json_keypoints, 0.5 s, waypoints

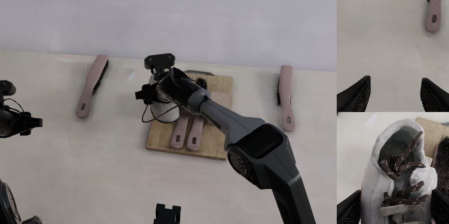R 463 69 131, 58 23 -78, 34 -94 -3, 70. L 263 403 185, 56 9 -82, 16 -99 0, 53. Camera -222 -38 885, 63 8 -77, 13 -99 0
{"right": {"points": [393.1, 41.5, 225.0, 447.4, 111.8, 132.6, 477.8, 26.9, 129.9]}, "left": {"points": [195.1, 392.8, 283.6, 268.4, 366.9, 185.1, 256.9, 439.3, 184.8]}}

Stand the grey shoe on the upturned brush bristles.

{"right": {"points": [464.5, -19.3, 203.7, 539.7, 8.8, 111.1, 539.3, -40.4, 109.0]}, "left": {"points": [195.0, 392.9, 283.3, 268.2, 367.6, 184.9, 256.9, 438.8, 184.5]}}
